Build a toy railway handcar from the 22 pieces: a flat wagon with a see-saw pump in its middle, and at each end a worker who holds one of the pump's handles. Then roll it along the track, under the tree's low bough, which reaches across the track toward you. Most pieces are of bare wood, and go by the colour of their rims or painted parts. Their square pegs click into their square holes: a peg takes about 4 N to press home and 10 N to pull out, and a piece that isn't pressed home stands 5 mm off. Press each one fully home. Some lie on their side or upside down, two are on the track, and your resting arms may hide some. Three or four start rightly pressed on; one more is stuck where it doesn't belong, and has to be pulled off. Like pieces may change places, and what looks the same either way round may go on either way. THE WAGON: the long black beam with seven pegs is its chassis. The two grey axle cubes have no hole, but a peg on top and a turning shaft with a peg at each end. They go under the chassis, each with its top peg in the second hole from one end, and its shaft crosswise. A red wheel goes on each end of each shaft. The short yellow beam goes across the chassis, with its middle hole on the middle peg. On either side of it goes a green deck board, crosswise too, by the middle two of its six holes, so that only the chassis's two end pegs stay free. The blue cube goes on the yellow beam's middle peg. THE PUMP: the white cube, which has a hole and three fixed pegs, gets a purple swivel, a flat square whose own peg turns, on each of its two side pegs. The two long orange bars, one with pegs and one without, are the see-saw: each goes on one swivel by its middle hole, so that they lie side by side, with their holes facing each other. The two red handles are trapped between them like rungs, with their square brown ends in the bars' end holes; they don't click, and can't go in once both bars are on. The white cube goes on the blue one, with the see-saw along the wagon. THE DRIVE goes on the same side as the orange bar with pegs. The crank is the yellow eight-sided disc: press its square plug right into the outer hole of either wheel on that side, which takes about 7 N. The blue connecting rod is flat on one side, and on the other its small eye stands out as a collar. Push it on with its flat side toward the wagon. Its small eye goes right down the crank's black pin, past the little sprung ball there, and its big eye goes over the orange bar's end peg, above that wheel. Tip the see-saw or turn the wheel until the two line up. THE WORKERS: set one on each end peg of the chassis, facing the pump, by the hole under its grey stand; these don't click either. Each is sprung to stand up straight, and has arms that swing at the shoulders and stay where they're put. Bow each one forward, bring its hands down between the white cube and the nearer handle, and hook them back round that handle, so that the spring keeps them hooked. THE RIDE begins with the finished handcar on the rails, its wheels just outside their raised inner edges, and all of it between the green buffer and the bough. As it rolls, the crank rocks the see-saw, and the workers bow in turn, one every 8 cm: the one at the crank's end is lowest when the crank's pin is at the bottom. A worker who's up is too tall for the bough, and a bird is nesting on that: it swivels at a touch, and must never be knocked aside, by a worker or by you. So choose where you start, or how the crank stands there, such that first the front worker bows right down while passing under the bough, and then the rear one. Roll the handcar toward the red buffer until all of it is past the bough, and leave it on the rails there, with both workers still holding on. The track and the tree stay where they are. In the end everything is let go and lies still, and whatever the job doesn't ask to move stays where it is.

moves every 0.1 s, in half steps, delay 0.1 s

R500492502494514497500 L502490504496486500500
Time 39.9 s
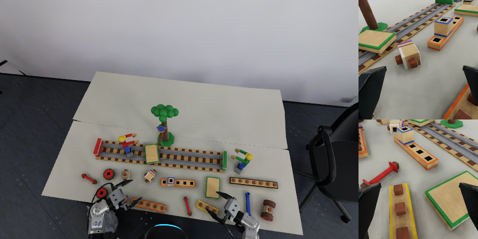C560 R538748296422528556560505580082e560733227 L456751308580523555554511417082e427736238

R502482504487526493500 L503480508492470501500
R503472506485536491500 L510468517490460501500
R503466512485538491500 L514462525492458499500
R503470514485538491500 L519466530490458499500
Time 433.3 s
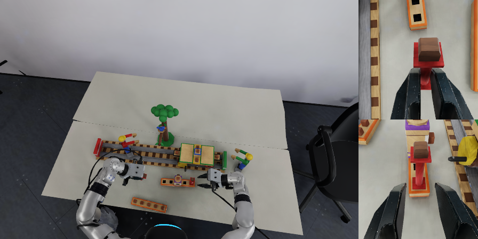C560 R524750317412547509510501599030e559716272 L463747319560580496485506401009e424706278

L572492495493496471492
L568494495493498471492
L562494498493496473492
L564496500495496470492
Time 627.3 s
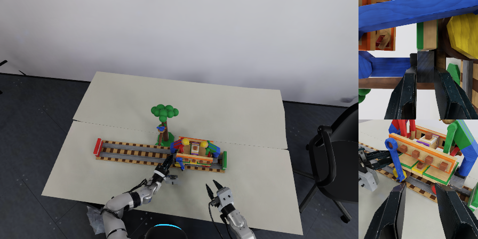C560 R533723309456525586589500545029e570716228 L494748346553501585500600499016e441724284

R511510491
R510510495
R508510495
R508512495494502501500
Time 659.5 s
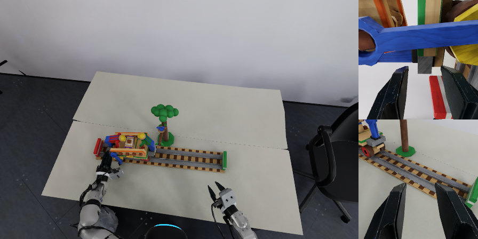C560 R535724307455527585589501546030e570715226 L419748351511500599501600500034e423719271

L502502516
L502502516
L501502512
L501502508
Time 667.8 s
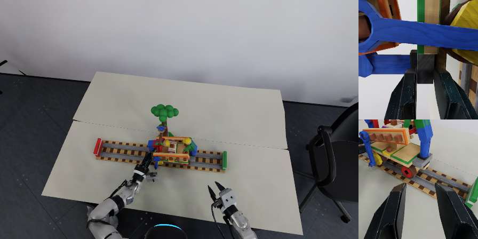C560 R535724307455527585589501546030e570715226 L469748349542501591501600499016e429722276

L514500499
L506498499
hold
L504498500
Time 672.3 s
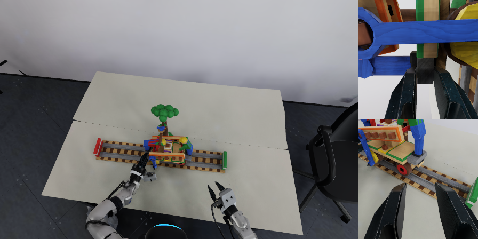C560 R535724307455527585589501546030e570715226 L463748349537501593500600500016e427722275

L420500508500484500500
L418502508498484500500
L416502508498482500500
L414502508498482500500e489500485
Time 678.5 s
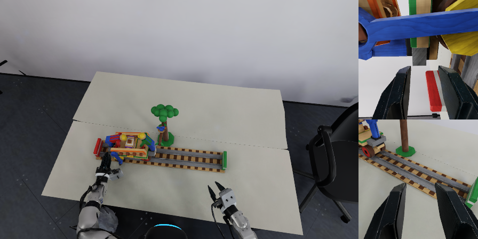C560 R535724307455527585589501546030e570715226 L418749347508503600500600497029e420718267

L504472455
L503472466
L502478476
L501474470
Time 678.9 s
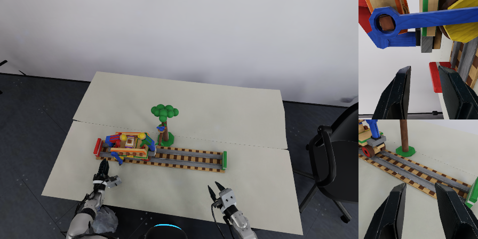C560 R535724307455527585589501546030e570715226 L418745339508502600500600498029e415711261

L500466460
L501472470
L505482487
L502492498
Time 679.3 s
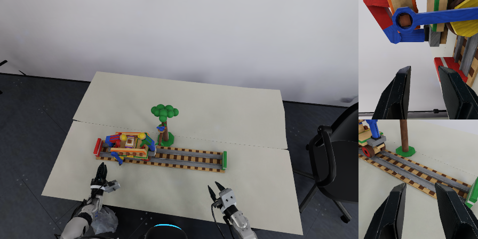C560 R535724307455527585589501546030e570715226 L418742334508502600501600498029e414707258

L496494498
L496494498
L496494500
L496494500
L496494500
L496494500
L496494500
L496494500
L496494500
L496496498
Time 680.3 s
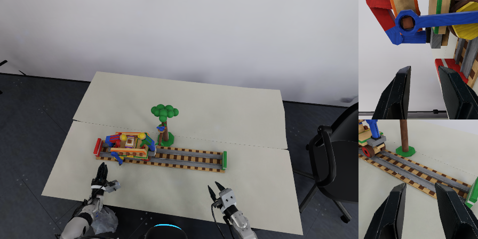C560 R535724307455527585589501546030e570715226 L418741334507501600501600499029e413706258

hold
hold
hold
hold
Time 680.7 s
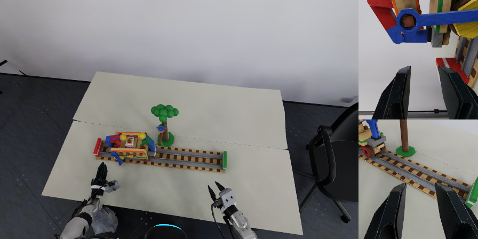C560 R535724307455527585589501546030e570715226 L418741334507501600501600499029e413706258

hold
hold
hold
hold
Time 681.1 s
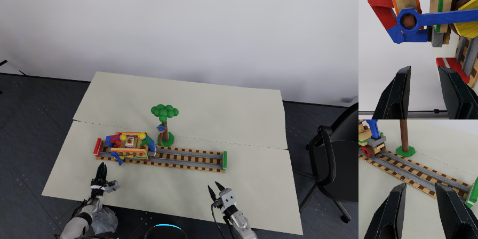C560 R535724307455527585589501546030e570715226 L418741334507501600501600499029e413706258

hold
hold
hold
hold
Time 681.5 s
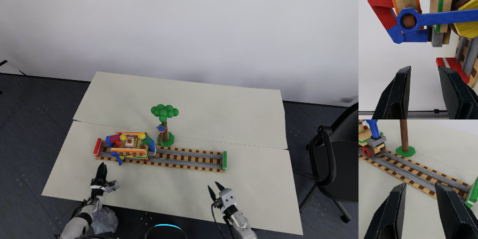C560 R535724307455527585589501546030e570715226 L418741334507501600501600499029e413706258

hold
hold
hold
hold
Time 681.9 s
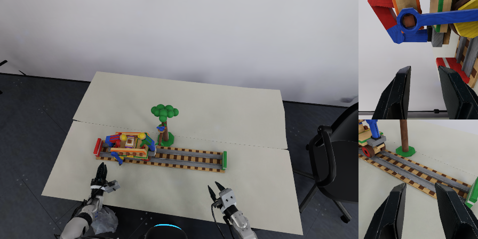C560 R535724307455527585589501546030e570715226 L418741334507501600501600499029e413706258

done
